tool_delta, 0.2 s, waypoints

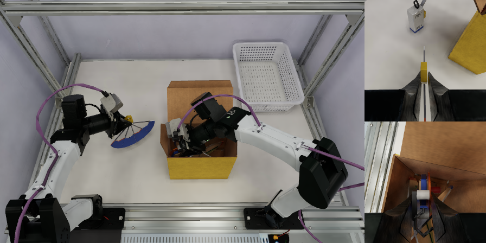R -7 786 355, -75 64 -16, -22 -1 98, 24. L -192 762 457, 77 36 52, 56 -1 -83, 8. Camera 954, -1 86 51, 100 1 0

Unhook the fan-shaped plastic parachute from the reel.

R497500500500499501515 L500500500500500500492
